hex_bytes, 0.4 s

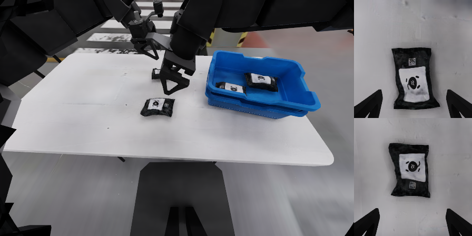R -22 196 234, -37 93 3, 8 0 100, 75. L -83 216 440, 54 84 0, -1 1 -100, 73. Base. Camera 331, 0 87 50, 100 0 0

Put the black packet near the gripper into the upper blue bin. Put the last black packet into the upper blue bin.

88E7C48F38017FA7FF3FD7B17F18048017FF7DB418800800800
